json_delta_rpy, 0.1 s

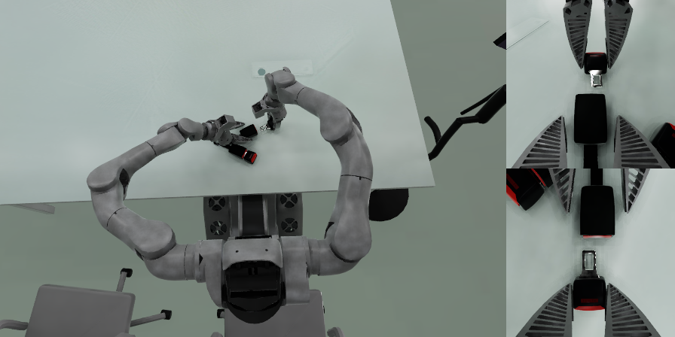R 586 -104 35, 0 0 -100, 93 36 0, 49. L 549 20 24, 26 -66 -71, -93 -37 0, 74. Camera -6 -11 1284, 29 0 -96, -3 -100 -1

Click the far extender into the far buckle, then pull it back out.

{"right": {"position": {"x": -5.8, "y": -11.3, "z": 3.2}, "grip": 0.05}, "left": {"grip": 0.63}}
